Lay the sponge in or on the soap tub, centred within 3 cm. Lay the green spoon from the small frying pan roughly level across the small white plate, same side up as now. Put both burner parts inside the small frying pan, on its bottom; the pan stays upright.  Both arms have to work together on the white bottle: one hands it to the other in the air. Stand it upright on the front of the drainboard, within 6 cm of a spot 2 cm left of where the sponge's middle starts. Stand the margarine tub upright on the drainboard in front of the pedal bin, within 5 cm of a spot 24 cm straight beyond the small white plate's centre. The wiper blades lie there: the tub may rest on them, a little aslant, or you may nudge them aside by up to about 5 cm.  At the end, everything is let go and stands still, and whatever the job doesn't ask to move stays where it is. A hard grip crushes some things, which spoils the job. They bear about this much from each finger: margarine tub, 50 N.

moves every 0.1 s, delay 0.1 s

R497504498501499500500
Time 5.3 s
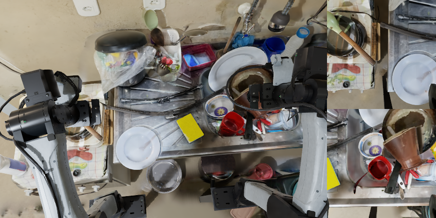C567 R574646325497589546600499507098 L437647312495590544600501508099

R494508497502498501500
R486516493505496501500
R478519490510493502500
R479510493511494502500
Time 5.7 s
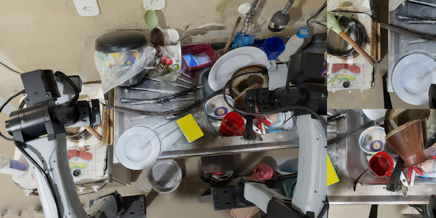C567 R572653323496590543600500510098 L437647312495590544600501508099

R479509496513494503500
R476512499513493504500
R471523495512492505500
R476512498512493505500
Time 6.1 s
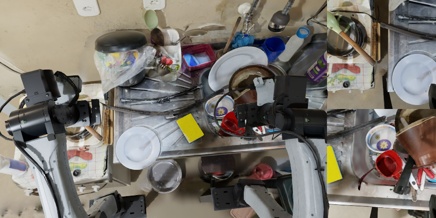C567 R566662318493587548599499517098 L437647312495590544600501508099

R476509500513494505500
R474511500514493506500
R469520495513492506500
R478510498512495505500
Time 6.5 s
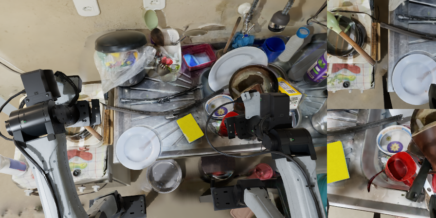C567 R560669315487584553597500523098 L437647312495590544600501508099

R478508500512495505500
R478511501513496505500
R473520496513494505500
R482510499511497504500
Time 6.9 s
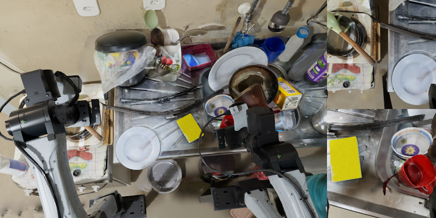C567 R551679310478580556594502534098 L437647312495590544600501508099

R483507502512498505500
R481509502514498505500
R477518497513496505500
R481511499512497505500
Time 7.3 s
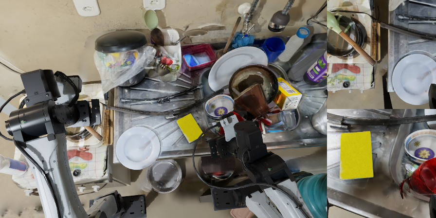C567 R545688306472575559591502541098 L437647312495590544600501508099

R485502504512500505500
R487499506511501505500
R488501505510500505500
R490499505509501505500
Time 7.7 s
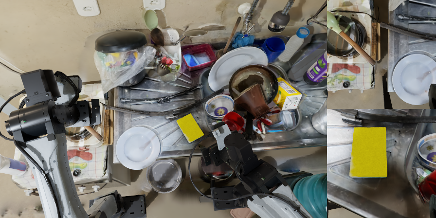C567 R540694303467571562588500547098 L437647312495590544600501508099

R491496505508501505500
R491494505508501505500
R494492506507502504500
R495493505507502504500
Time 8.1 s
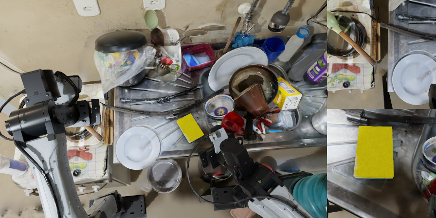C567 R538697302465569564587500549098 L437647312495590544600501508099

R494494505506501504500
R493497504506501504500
R494495504506501504500
R495493504506501504500
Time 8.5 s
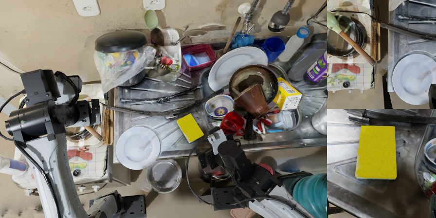C567 R537698302464567565587499549098 L437647312495590544600501508099

R497490506505502504500
R497489506505502504500
R497490505504502504500
R498490505504502504500
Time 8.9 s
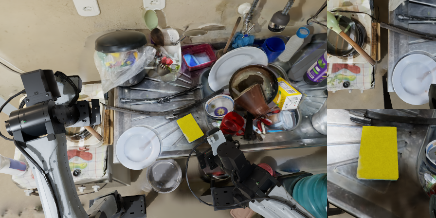C567 R536699302463566565587499550098 L437647312495590544600501508099

R498491504504501503500
R498494503503501502500
R499497502
hold
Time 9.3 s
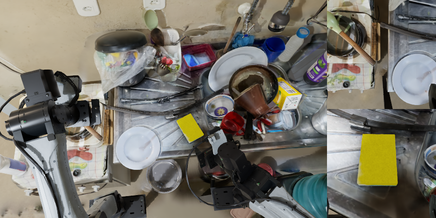C567 R536697303463563568588500548098 L437647312495590544600501508099

hold
hold
hold
R499504503
R497507506
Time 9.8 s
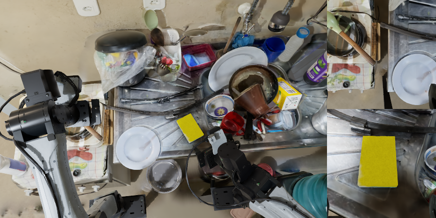C567 R535696303462562569588500548098 L437647312495590544600501508099

R491517515
R485525523
R486520521
R482515525503499503500
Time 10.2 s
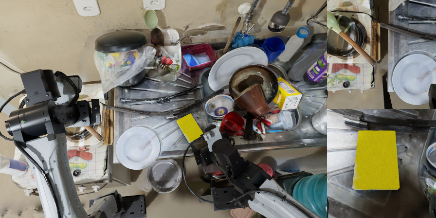C567 R534704307466567566589499546098 L437647312495590544600501508099

R479508527506498505500
R480506525506498505500
R483509522504498504500
R484503521505497504500
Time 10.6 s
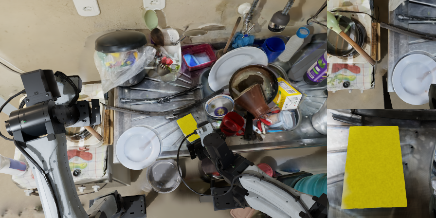C567 R531711312468568566589498545098 L437647312495590544600501508099

R484502520505497504500
R487500514504496503500
R487498512504496504500
R488498511503496503500
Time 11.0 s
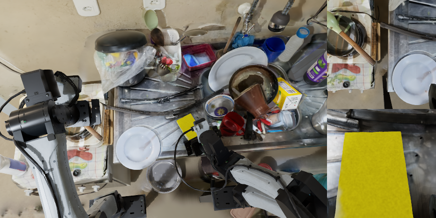C567 R528715317468566568590499544098 L437647312495590544600501508099

R489502509502496502500
R490503509501496501500
R490502509502496502500
R491499508502496502500
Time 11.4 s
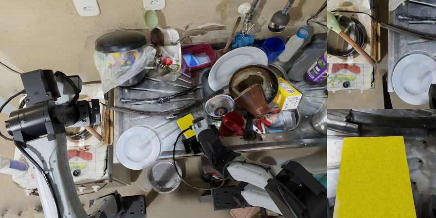C567 R527717319468565569590499543098 L437647312495590544600501508099

R490499508502495502500
R490499508501495502500
R491501506500495501495
R492498505500496501495
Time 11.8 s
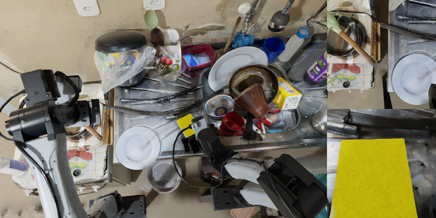C567 R526718320467564569590499543098 L437647312495590544600501508099

R492498504500496500495
R493497504500496500500
R493497504500496500500
R493498504500496500500
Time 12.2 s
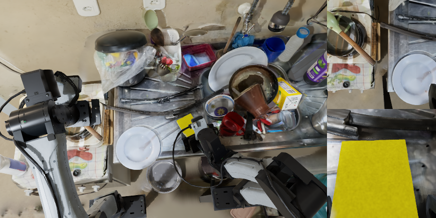C567 R526718321466564569590500544092 L437647312495590544600501508099

R494499502500497500500
R497501500
R498501499500498500495
R499500500500499500495
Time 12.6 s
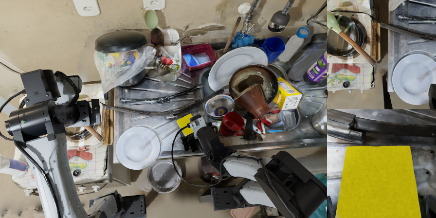C567 R524717322465563569589500546092 L437647312495590544600501508099

R500500500500500500495
hold
hold
hold
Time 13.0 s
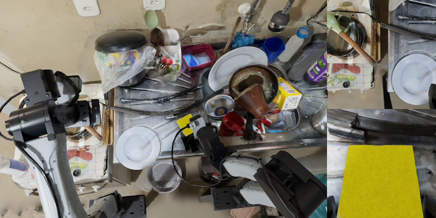C567 R524717321464564568588500547085 L437647312495590544600501508099

hold
hold
R500499501500500500495
R500499501500500500495
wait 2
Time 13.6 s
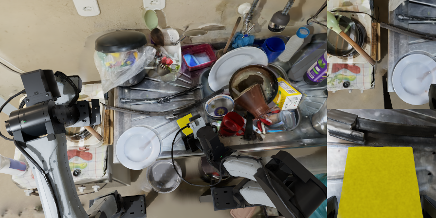C567 R524717322464563568588500547081 L437647312495590544600501508099

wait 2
R500501499500500500495
R500501499500500500495
R500501499500500500494
R500501499500500500494
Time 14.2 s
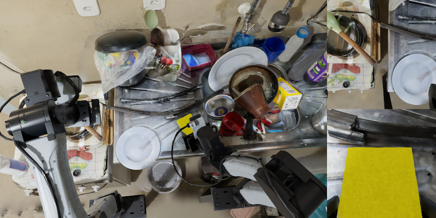C567 R524717322464563568588500547076 L437647312495590544600501508099

R500501499500500500494
R500501499500500500494
R500501499500500500494
R500501499500500500494
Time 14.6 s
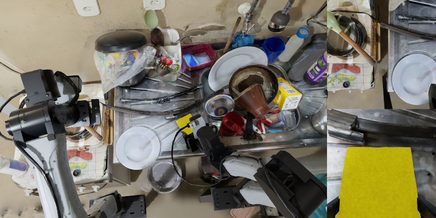C567 R524717322464563568588500547067 L437647312495590544600501508099

R501500500500500500494
R501500500500500500494
R501501499500500500494
R500501499500500500494
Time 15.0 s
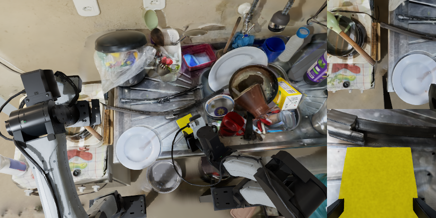C567 R524717322464563568588500547061 L437647312495590544600501508099

R500501499500500500495
R500501499500500500495
R501501500500500500507
hold
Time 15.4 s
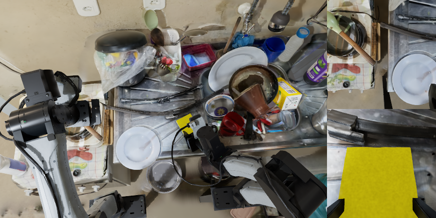C567 R524717322464563568588500547060 L437647312495590544600501508099

hold
hold
R501501499
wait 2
R500497499
R500492500
R500479501
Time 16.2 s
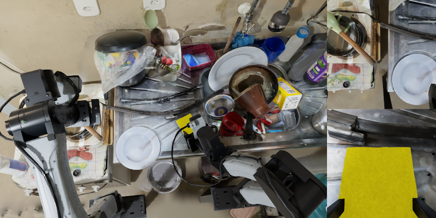C567 R524717322464563569588500547060 L437647312495590544600501508099

R500467502
R500457510500502500500
R501455517499503499500
R506468525496507497500
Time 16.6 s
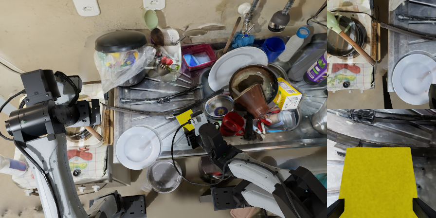C567 R523707324463560571589501546060 L437647312495590544600501508099

R510479530495509497500
R510488527495508497500
R511495531496510497500
R510494535497511498500
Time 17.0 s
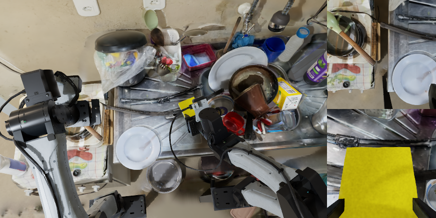C567 R525699334470562573592500538060 L437647312495590544600501508099

R510491543498513499500
R509489535500511500500
R510488536501513500500
R512490538500514500500
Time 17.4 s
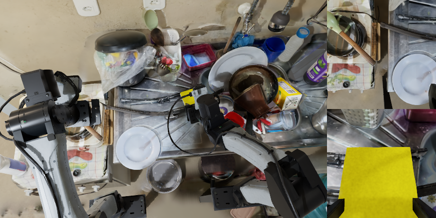C567 R527699345476564573595500531060 L437647312495590544600501508099

R514488547500517500500
R513489535500514500500
R513490533500514500500
R514492534500515499500
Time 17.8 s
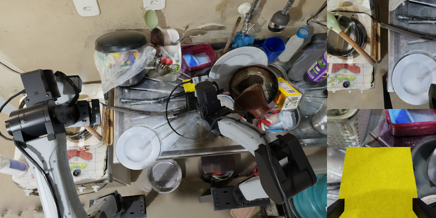C567 R528697357484563576598501521060 L437647312495590544600501508099

R515492540500516499500
R514493532500514499500
R514493526499513499500
R512493523499512499500
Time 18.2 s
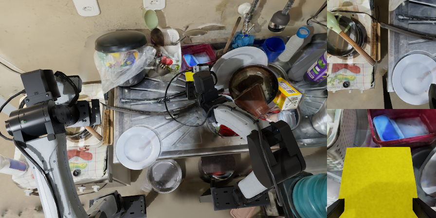C567 R530696367491563577599501511060 L437647312495590544600501508099

R512494522499511499500
R512495519499511499500
R511496515499510499500
R510496513499509499500
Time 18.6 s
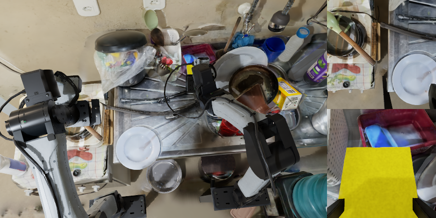C567 R531696373496563577600501505060 L437647312495590544600501508099

R509496509499508499500
R509495509499507499500
R509495510499508499500
R509495512500508499500
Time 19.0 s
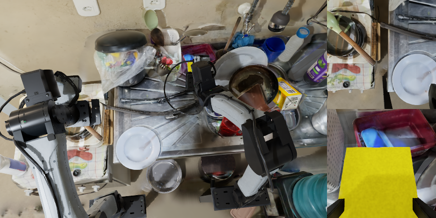C567 R532695375498563577600501502061 L437647312495590544600501508099

R509496511500507498500
R509497507499507498500
R508496505499506498500
R508495504499506499500
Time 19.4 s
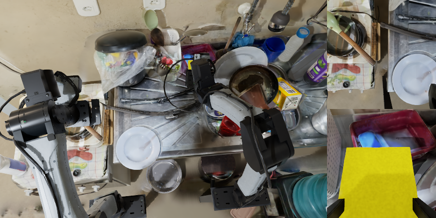C567 R532695378500563577600501500061 L437647312495590544600501508099

R507496504500505499500
R507496504500505499500
R506497503500504499500
R504499501500503499500
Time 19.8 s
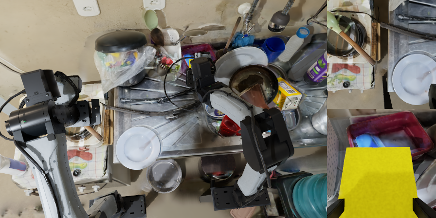C567 R533695378501563577600500498061 L437647312495590544600501508099

R503500500
hold
hold
hold
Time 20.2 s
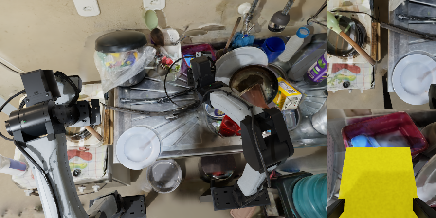C567 R534694379504563577600499495061 L437647312495590544600501508099

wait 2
R500501506
R500501511
R501504524
R502507534
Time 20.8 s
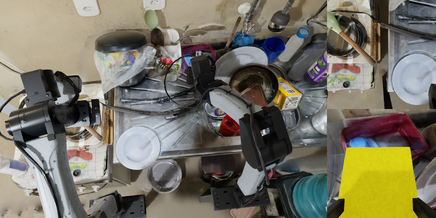C567 R535695381505563577600499494061 L437647312495590544600501508099

R501506526
R500508526499497500500
R497508529498495500500
R495505529499495500500
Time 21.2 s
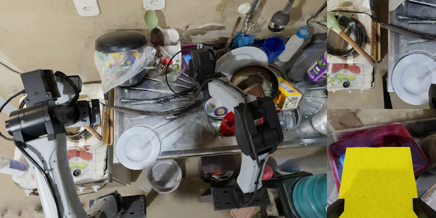C567 R537697391508563578599500490061 L437647312495590544600501508099

R497510527498495500500
R496512522497494500500
R495512522498494500500
R494509513498494500500
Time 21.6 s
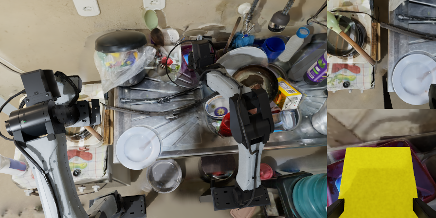C567 R538698402508562578599500489061 L437647312495590544600501508099

R494510509498494500500
R493509509498494500500
R493509511498494500500
R494509509498495500500
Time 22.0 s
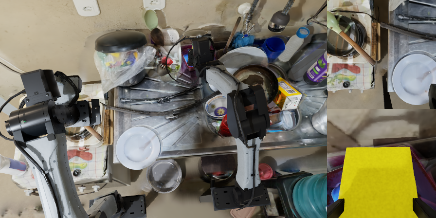C567 R538700406508562578599500490061 L437647312495590544600501508099

R494510506498495500500
R494510504498495500500
R494511504498495500500
R494510503498495500500
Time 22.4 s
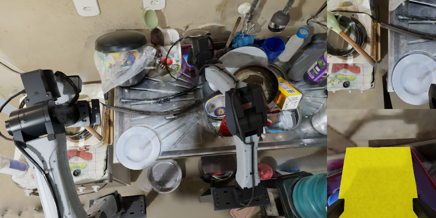C567 R538702409508563577599499490061 L437647312495590544600501508099

R494509502499495500500
R493508501499495500500
R493506501499495500500
R493505501499495500500
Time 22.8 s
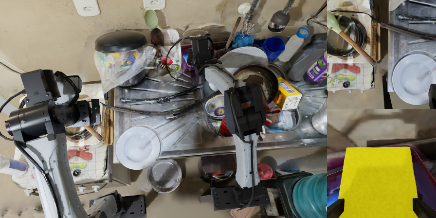C567 R538704409509563577599499490061 L437647312495590544600501508099

R493504501500495501500
R493502501500495501500
R493502501500495501523
R494502501500495500523
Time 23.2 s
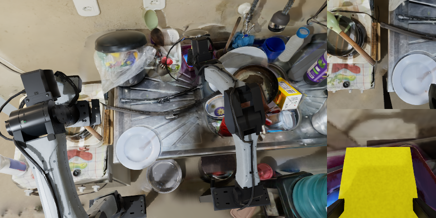C567 R537705409508564577600499491065 L437647312495590544600501508099

R496501501500497500514
R498501501
hold
hold
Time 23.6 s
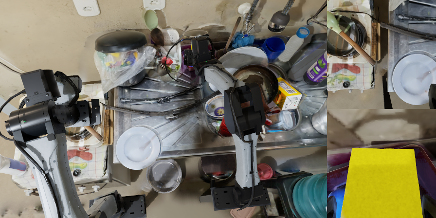C567 R536705409505564576600499494083 L437647312495590544600501508099

hold
hold
hold
hold
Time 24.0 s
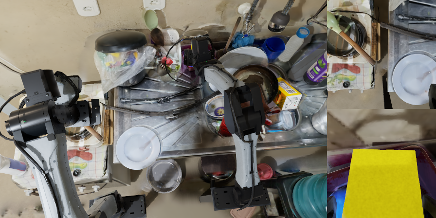C567 R536705409505564577600499494083 L437647312495590544600501508099

R500498497 L495502498501499500500
R500496494 L491503497501497501500
R500490486 L479508493502493502500
R499484478 L468510489505490503500
R499481478 L472506491506492503500
R497465477503500501500 L471503492508493504493
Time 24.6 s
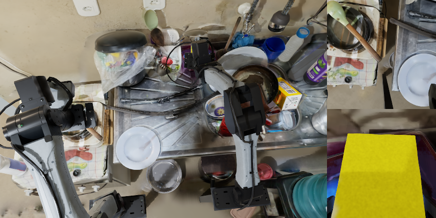C567 R537708406505566575600498495083 L430651309491590542598501518099

R497459473504500502500 L469503494509493505493
R496459467503500501500 L462508491508491505500
R494465475503501502500 L474504495507495504500
R492466471503501502500 L474503497508496505500
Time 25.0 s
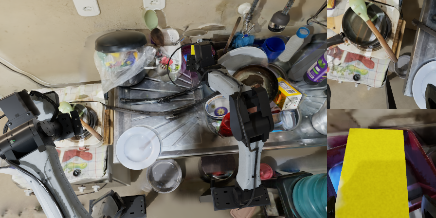C567 R538703400505566575600498495083 L421655305484589543596503529092

R494470463 L471504496509495505500
R496470453 L463507492509491505500
R497469466503502501500 L473502497508495505500
R498469466503502501500 L473501499508495506492
